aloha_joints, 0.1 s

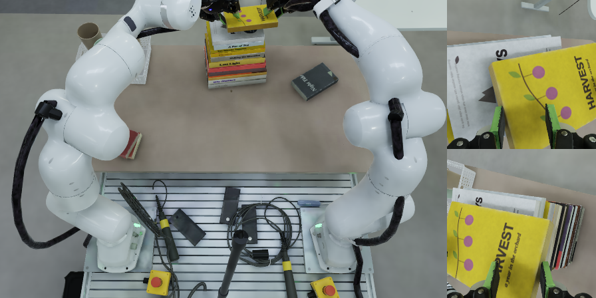R joints 15 14 -3 -84 33 111 -10, 658 -146 322, 16 55 -82, 28 -82 -50, 46. L joints -26 13 -4 -88 -18 131 -25, 636 -5 325, 32 -46 -83, -1 -87 49, 46. Camera -215 16 1171, 40 0 -92, 0 -100 0
[-0.447, 0.231, -0.076, -1.537, -0.311, 2.290, -0.439, 0.52, 0.264, 0.238, -0.045, -1.468, 0.584, 1.939, -0.167, 0.53]

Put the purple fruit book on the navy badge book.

[-0.412, 0.223, -0.086, -1.550, -0.382, 2.284, -0.362, 0.53, 0.295, 0.278, -0.028, -1.418, 0.584, 1.941, -0.107, 0.53]
